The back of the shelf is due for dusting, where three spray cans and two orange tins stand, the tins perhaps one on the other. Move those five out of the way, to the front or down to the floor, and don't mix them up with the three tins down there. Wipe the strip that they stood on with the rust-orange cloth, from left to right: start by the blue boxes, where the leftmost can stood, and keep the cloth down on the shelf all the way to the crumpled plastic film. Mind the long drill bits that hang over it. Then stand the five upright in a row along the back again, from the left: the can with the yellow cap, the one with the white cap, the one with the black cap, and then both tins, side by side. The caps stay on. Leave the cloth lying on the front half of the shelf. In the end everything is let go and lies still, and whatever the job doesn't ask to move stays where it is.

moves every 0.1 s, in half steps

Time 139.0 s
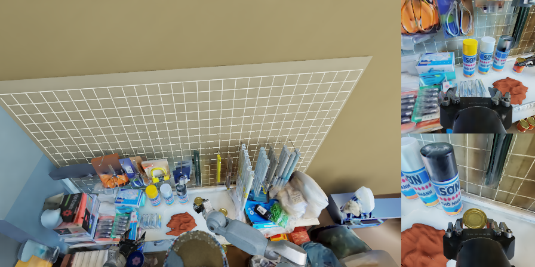C545 R487805405467565569589497545055e589751306 L410778352516554583598502479080e358663258

R483496548
R480492543
R488494524
R491498521e496480530
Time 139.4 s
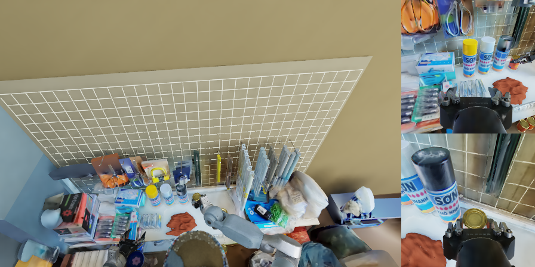C545 R484805411467565569589497545055e586749312 L410778352516554583598502479080e358663258

R489498522e496476536
R493494528
R493496520
R490496512
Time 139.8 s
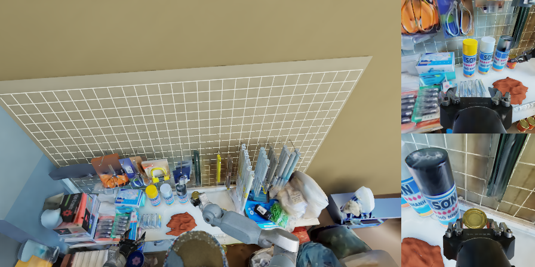C545 R482806414468565569589496545055e584746317 L410778352516554583598502479080e358663258

R493498512e499484520
R494502513e499480523
R500504513
R501506511
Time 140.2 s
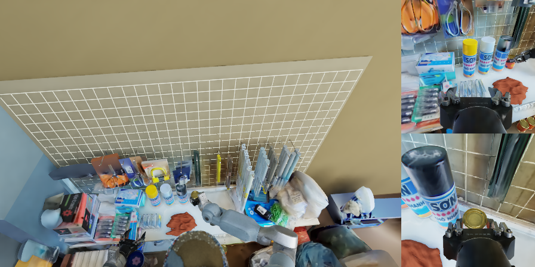C545 R481807416468565569589496545055e584744320 L410778352516554583598502479080e358663258

R498500506
hold
hold
hold
R499500502501500498516
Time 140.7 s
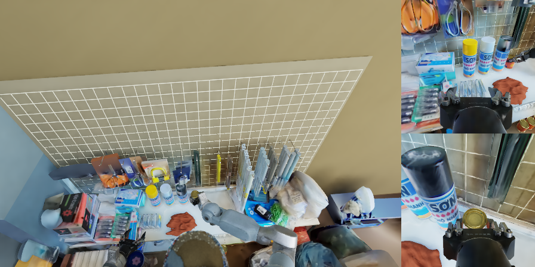C545 R481807416468564569589496545055e583745320 L410778352516554583598502479080e358663258

R499500502501500498516
R499500502502500501514
R500498503502500501505
hold
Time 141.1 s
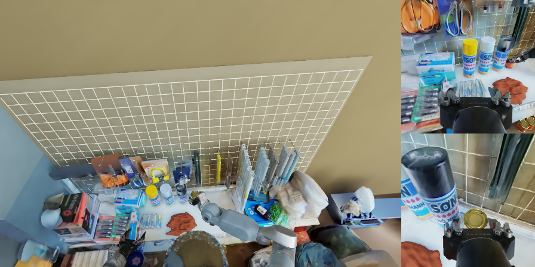C545 R481807416467564570589496545069e584744320 L410778352516554583598502479080e358663258

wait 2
R510488485
R516478472
R517460452
R519450440
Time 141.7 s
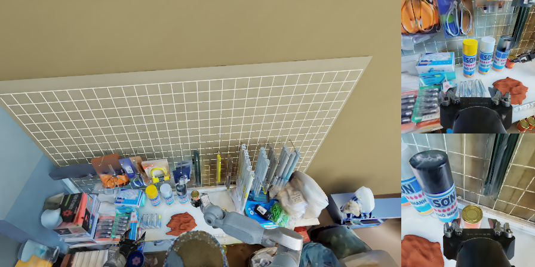C545 R486802410469564570589495545069e589743317 L410778352516554583598502479080e358663258

R528458438e555476478
R534470440500500503500e555474478
R538478445500502500500
R539488447499502502500
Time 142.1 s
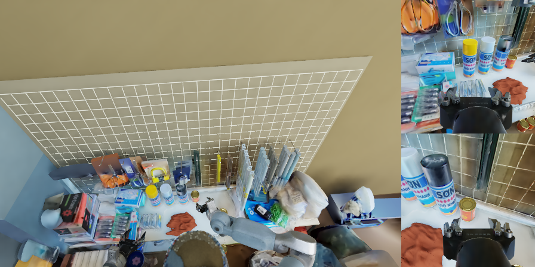C545 R494797400470564571590495543069e600739311 L410778352516554583598502479080e358663258

R547496450499504504500
R555502452500506503500
R528498469
R528500469499502502500
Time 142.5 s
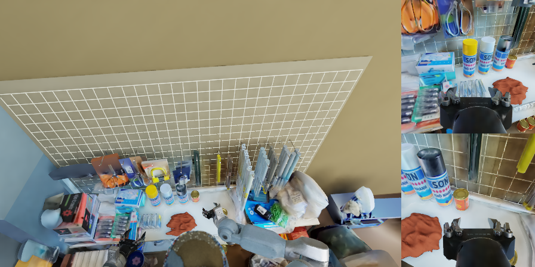C545 R504798392471564571591496540069e608736304 L410778352516554583598502479080e358663258

R542498462500504503500
R557502454500506500500
R528500469
R528500469
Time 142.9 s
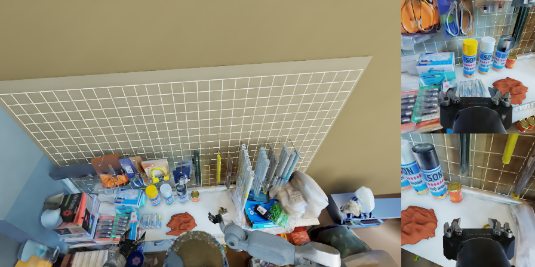C545 R513798386474564572593496538069e615731298 L410778352516554583598502479080e358663258

R542500462500504503500
R553506455
R527502468
R523500475499502502500
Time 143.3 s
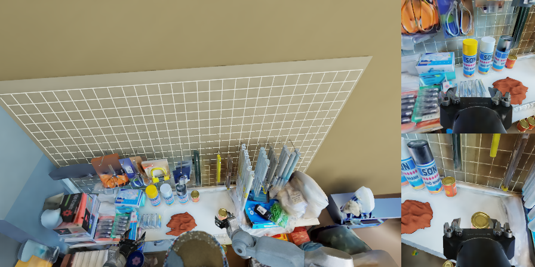C545 R522799379475564573594496535069e620725292 L410778352516554583598502479080e358663258

R521498475e515488473
R523500475500502500500e515488473
R518500481
R514498486500502503500
